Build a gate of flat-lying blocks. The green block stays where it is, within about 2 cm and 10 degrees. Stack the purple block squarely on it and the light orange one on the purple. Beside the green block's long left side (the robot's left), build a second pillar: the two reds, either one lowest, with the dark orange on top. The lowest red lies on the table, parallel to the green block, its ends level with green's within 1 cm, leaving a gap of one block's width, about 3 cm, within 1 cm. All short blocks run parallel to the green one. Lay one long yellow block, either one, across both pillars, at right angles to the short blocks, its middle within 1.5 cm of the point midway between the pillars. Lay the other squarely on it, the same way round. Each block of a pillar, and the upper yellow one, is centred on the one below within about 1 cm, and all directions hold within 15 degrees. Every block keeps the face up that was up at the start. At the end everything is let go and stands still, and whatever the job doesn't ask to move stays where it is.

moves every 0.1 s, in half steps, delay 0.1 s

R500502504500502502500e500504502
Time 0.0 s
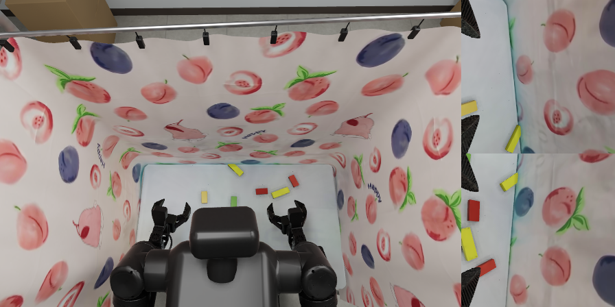C570 R553806307491559580599500511095e562733176 L438809310513558580599499484095e425737179

R503508514502506504500e502514510
R507518530504514508500e505530522
R508526546505520512500e508544534
R511534560505526516500e510556548
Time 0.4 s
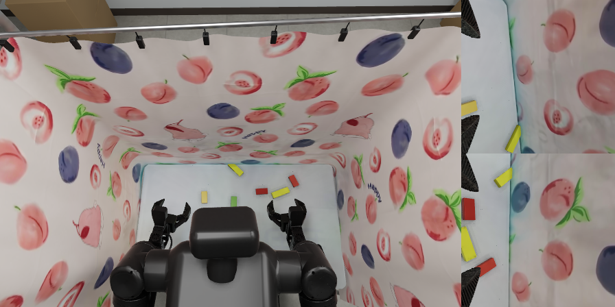C570 R554809310495558582600505503095e563736179 L438809310513558580599499484095e425737179

R517540571505530518500e511564560
R523552575501534518500e513568571
R527560577497538520500e514568583
R530566579493540520500e514566595
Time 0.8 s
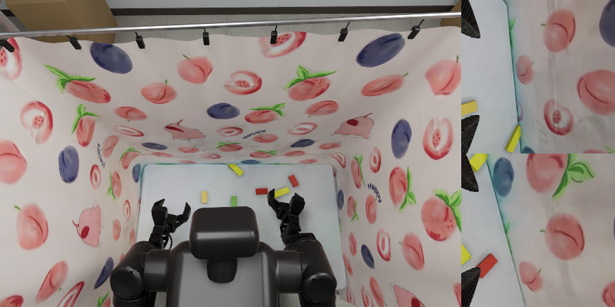C570 R559820322508558581596518478095e565748191 L438809310513558580599499484095e425737179

R533570577487542519500e515562605
R535572570483542517500e517554611
R539570562479542515500e517544615
R538566552475540513500e515534615
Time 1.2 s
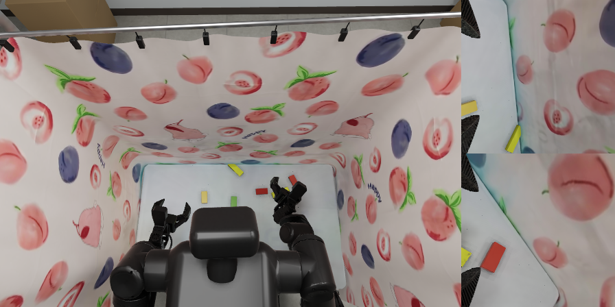C570 R566837333524570567580525445095e568760211 L438809310513558580599499484095e425737179

R538554544472538511500e515524615
R538544534470536509500e515514611
R535532526470534507500e513506604
R531520521472530505500e510500594
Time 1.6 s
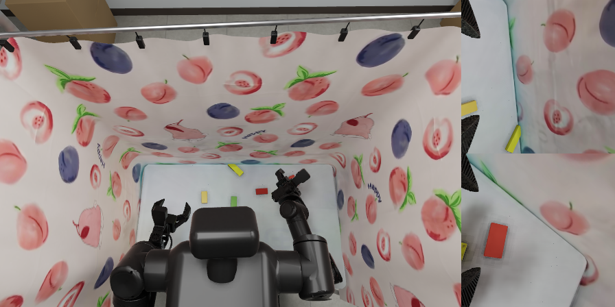C570 R574850338533586540558515420095e571764232 L438809310513558580599499484095e425737179

R527510515476526503500e510494580
R523502511480520503500e509492564
R516498507486514503500e506492546
R510496508492510500500e503494528
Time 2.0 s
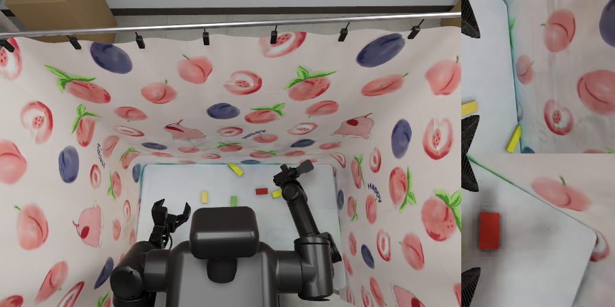C570 R578853338535592518542502409095e572764247 L438809310513558580599499484095e425737179

R504496504e503498512
R502498504
hold
hold
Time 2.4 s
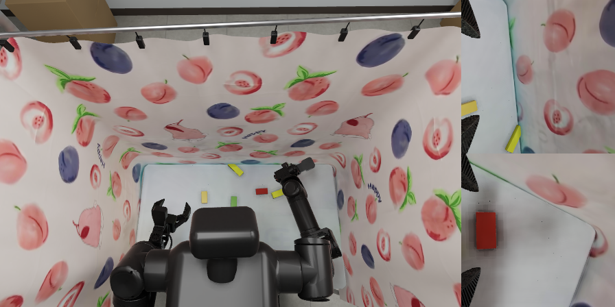C570 R579853339535593514539499408095e572763250 L438809310513558580599499484095e425737179

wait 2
R496526496500500500490
R492554492500500500490
R490554492498500500492
R494538498
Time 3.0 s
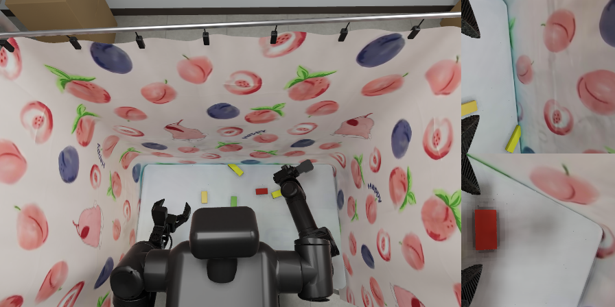C570 R579859338535593514539499408087e571763251 L438809310513558580599499484095e425737179

R498518504e505496512
R498512502e510496508
R502506504502498500464
R502502502502498500464
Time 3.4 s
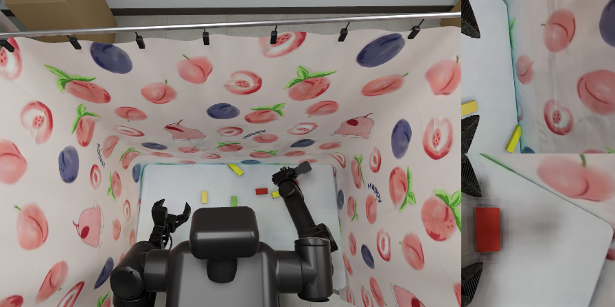C570 R578864338535593514539499408083e570763254 L438809310513558580599499484095e425737179

R502500498500500500470
R498502498500500500487
R498486498500500500460
R498472498500500500460
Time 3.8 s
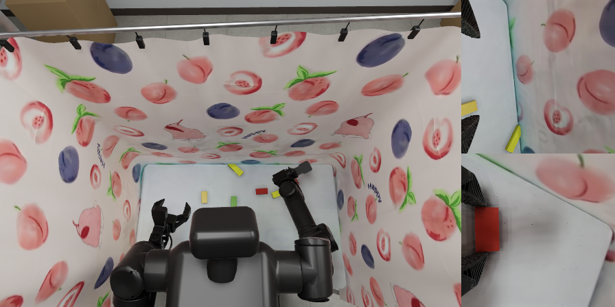C570 R578863338535593515539500408060e571763254 L438809310513558580599499484095e425737179

R494454496500500500460
R486446493
R488466497
R496492498e512496497
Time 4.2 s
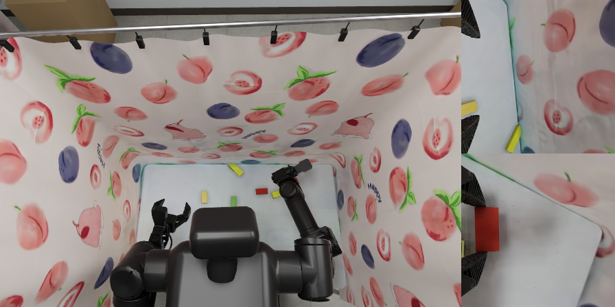C570 R576854338535593515539500408060e573763251 L438809310513558580599499484095e425737179

R502502496e510496502
R504498500
hold
hold
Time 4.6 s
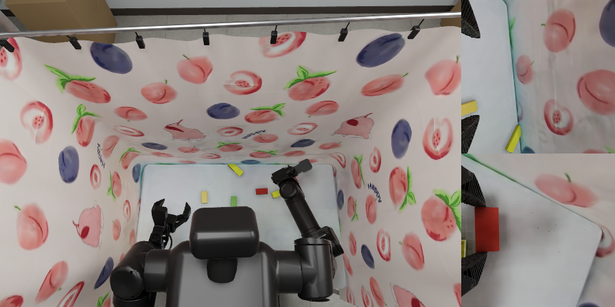C570 R576854337535593515539500408060e575762250 L438809310513558580599499484095e425737179

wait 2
R480500495500482500490
R460500490500466500490
R451504482500460500490
R451504482500460500490
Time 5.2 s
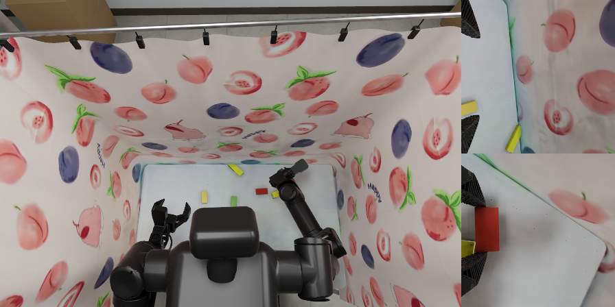C570 R570853337532593520553500415060e577762249 L438809310513558580599499484095e425737179

R451502482500460500490
R453502484500460500490
R453502484500460498490
R453502484500460498490
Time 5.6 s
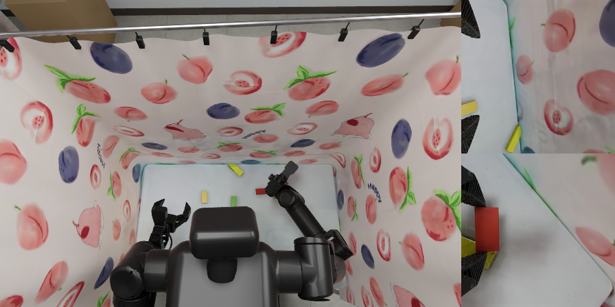C570 R560854334525593529575500434060e582760246 L438809310513558580599499484095e425737179

R449502484500460500490
R451500488500460500490
R452498490500460500490
R454498490500462500490
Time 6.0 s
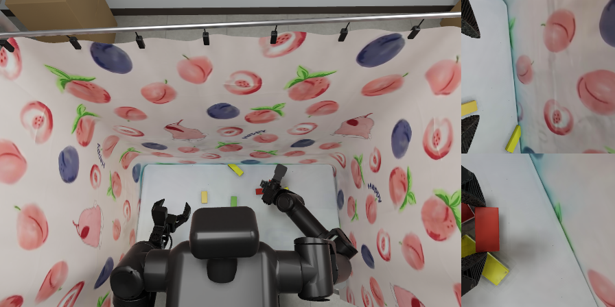C570 R549854330515593534591500459060e586758246 L438809310513558580599499484095e425737179

R452498490500462500490
R450498492502460500490
R450498492502460500490
R452498490500460500490
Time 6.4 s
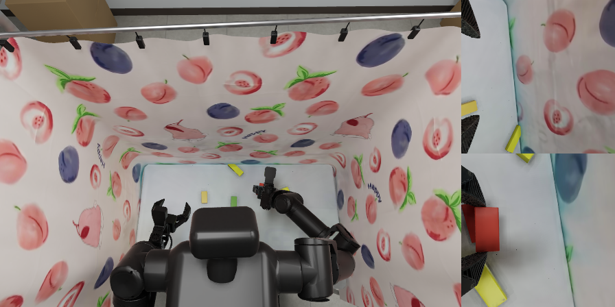C570 R539855328505593537599500486060e588756249 L438809310513558580599499484095e425737179

R452498490500460500490
R452496492502460500490
R450498492502460500490
R450498492500460500490
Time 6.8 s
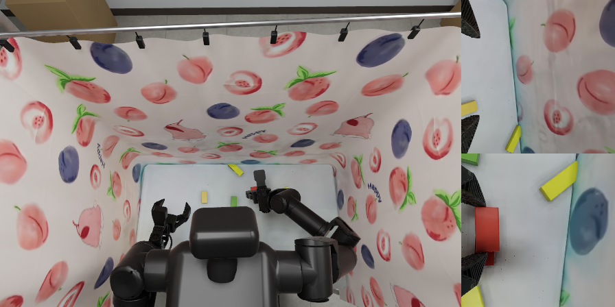C570 R529855325494593537599500516060e589755254 L438809310513558580599499484095e425737179

R450498490500462500490
R448496492502462500490
R446496490502460500490
R446496492502460500490
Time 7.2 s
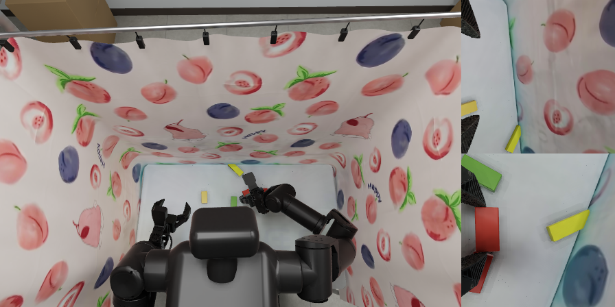C570 R518855322484593534590500543060e588754260 L438809310513558580599499484095e425737179

R446496492500460502490
R448496490500460502490
R452498492502460500490
R450498490500460498490
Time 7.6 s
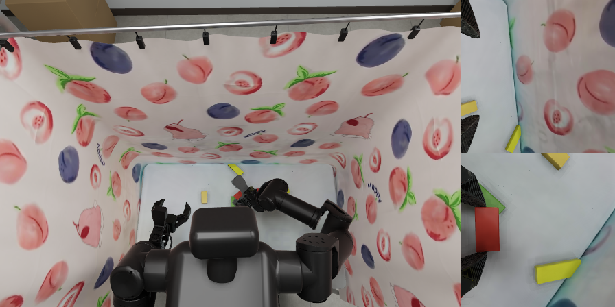C570 R508855319474593527574500568060e585752267 L438809310513558580599499484095e425737179

R448498490500462498490
R446496494502462500490
R450500490502460500490
R452502492502460500490
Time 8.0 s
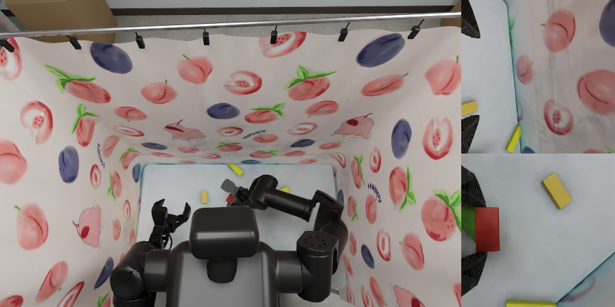C570 R497855316468593519552500586060e580750276 L438809310513558580599499484095e425737179

R450504492500460500490
R452504492500462500490
R470502499502476500490
R480508499502476500490
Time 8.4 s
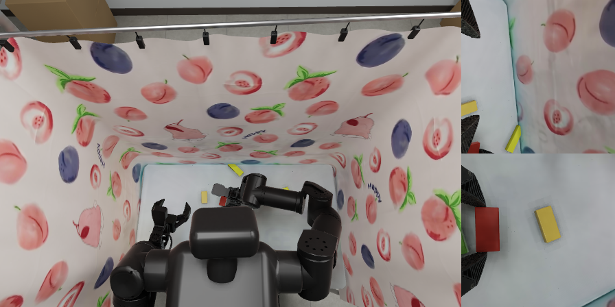C570 R487856313464593510527501596060e574748283 L438809310513558580599499484095e425737179

R480516497500472500490
R484512499502478498490
R494514502502486498490
R498516500500490500490
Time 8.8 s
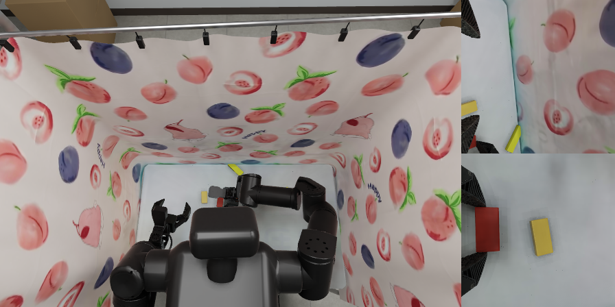C570 R484858312463593504511500599060e570747287 L438809310513558580599499484095e425737179

R502516502500494500490
R500514502500494500490
R500516500500494500490
R500514500500494498490
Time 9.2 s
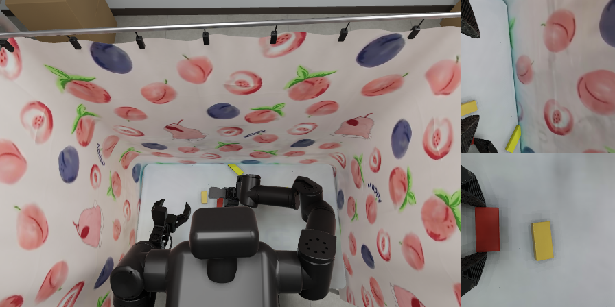C570 R484862312462593503506500600060e568747287 L438809310513558580599499484095e425737179

R502510500500498498520
R498504502500500500520
R500502502500500500518
R500502500498500500508
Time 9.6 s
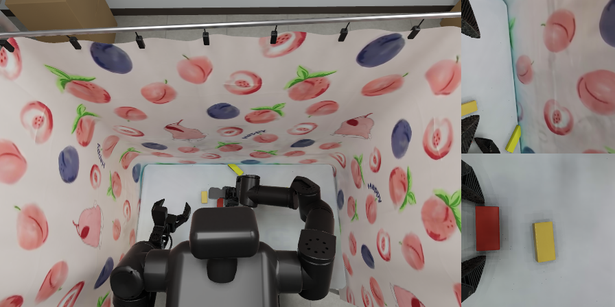C570 R484863313463593502505500600074e566747288 L438809310513558580599499484095e425737179

hold
hold
hold
hold
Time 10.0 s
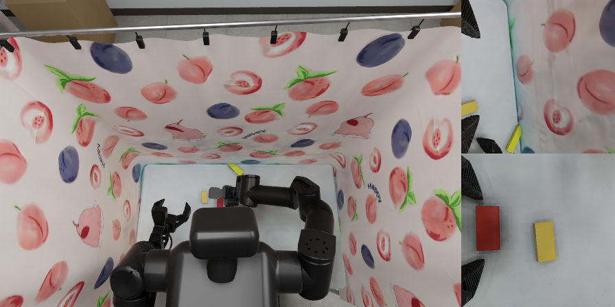C570 R484863313463593502505500600079e566747288 L438809310513558580599499484095e425737179

R490502498
R484504497
R486502495
R496502496500500500470
R502502498500500500470
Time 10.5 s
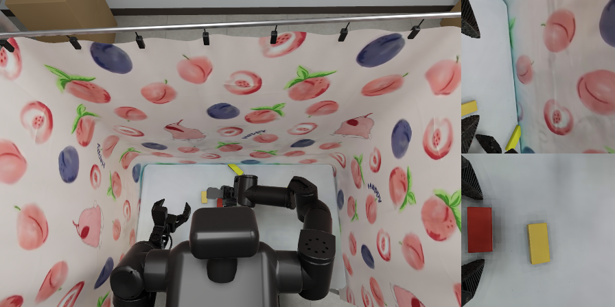C570 R481863312462593501505500600077e564748288 L438809310513558580599499484095e425737179

R502502498500500500476
R504504498500500500490
R504504498500500500490
R504504498500500498490
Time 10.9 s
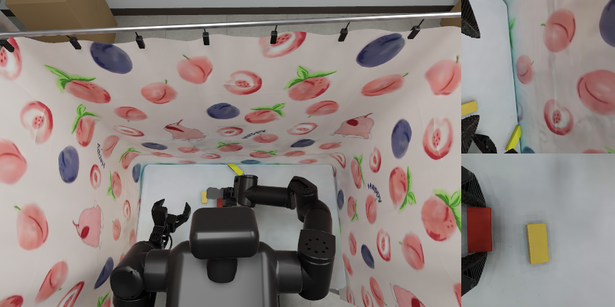C570 R481863312462592501505500600060e564748288 L438809310513558580599499484095e425737179

R504502498
R504502498
R506498500
R508492500
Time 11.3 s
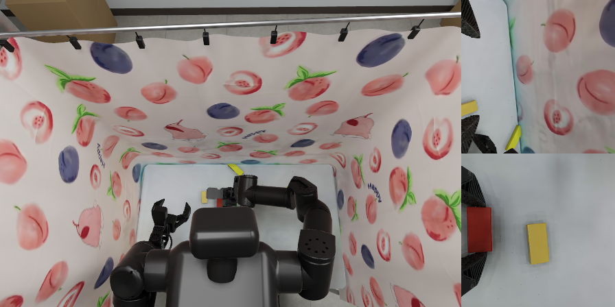C570 R481863312462593501504500600060e564748288 L438809310513558580599499484095e425737179

R512492501
R510494504
R506496504
R500500504
